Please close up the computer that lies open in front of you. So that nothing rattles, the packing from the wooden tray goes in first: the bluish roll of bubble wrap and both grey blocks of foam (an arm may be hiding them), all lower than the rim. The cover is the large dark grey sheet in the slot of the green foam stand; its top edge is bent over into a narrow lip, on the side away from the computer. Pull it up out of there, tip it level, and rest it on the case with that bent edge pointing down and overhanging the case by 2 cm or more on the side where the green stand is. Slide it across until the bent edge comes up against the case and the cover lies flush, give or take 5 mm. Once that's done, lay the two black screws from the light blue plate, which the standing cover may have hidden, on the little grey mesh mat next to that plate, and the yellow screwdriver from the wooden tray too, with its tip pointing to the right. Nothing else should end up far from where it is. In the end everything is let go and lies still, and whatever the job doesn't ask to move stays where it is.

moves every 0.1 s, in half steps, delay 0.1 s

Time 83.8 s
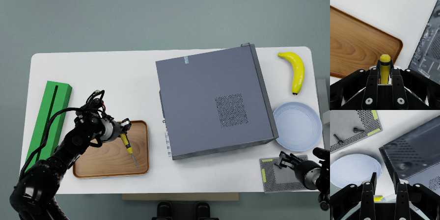C575 R594772281484586548408469525033e632679209 L456782302522597510583476550021e424680249

R452462510499506509500 L537474497501484487490e516466496
R452464510499506509505 L536472499503484490490
R446458510499508509505 L548468497499476487490
R452464510500504506500 L539474496500482489490
R454464509500504506500 L537476497500482489490
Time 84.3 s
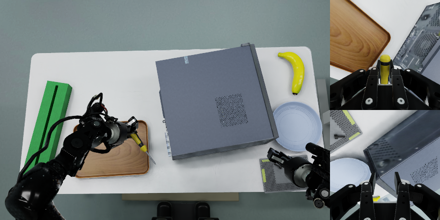C575 R582763282481586548413463532037e630676212 L466775301530594515569468564021e425674247

R445458508498508507500 L547472495499476485490e516474496
R452464510500504504500e477466528 L541476495500482489490e521472498
R460472509500502504500e475464524 L544476496501480491490
R460470509500504504500 L556472496498472488490
R457466510502506506506 L568470493497470486490
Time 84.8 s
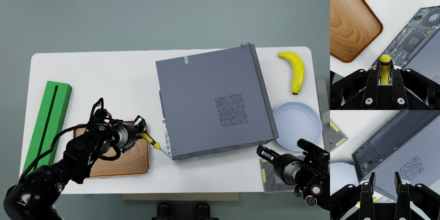C575 R571756283479586547418459539037e625669218 L477769299536591521548462579021e428670246

R456468508500506504506 L568470493499470485490
R456470508498506505505e462458523 L567474491499470485490
R456470513500506506500e457452521 L567478491497468486490
R456468515502506506500 L569482491497468486490
R456472513502508506500 L570482493498468488490
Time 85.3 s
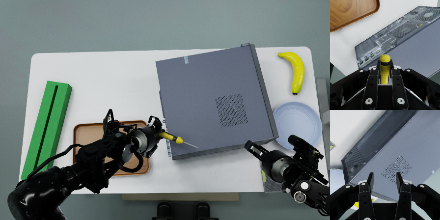C575 R560749285477585547423455546043e617662223 L493763298539586531516460590021e432669248

R454474513500510506500 L569488491496468489490
R451474512499510509500e451464519 L571492490496470489490
R451478517500512511500e449464517 L571496490496468491490
R454480520501514508500 L571498490496468491490e568498517
R470490511500508504500 L546502491498484494490e555486505
